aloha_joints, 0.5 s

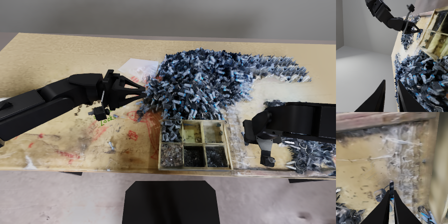R joints -52 54 95 -117 68 69 -28, 387 -270 43, 0 -2 -100, 15 99 -2, 6. L joints 38 -50 -66 97 -26 0 47, 475 97 211, -1 -100 -7, -27 7 -96, 18. Torso joints 17. Base. Camera 216 25 559, 49 -1 -87, -1 -100 1
[0.655, -0.879, -1.145, 1.687, -0.459, -0.001, 0.828, 0.18, -0.901, 0.941, 1.653, -2.041, 1.193, 1.202, -0.487, 0.06, 0.017, 0.000, 0.000, 0.000]

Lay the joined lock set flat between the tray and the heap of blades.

[0.655, -0.879, -1.145, 1.686, -0.459, -0.001, 0.828, 0.18, -0.879, 0.928, 1.660, -2.016, 1.197, 1.185, -0.477, 0.01, 0.017, 0.000, 0.000, 0.000]
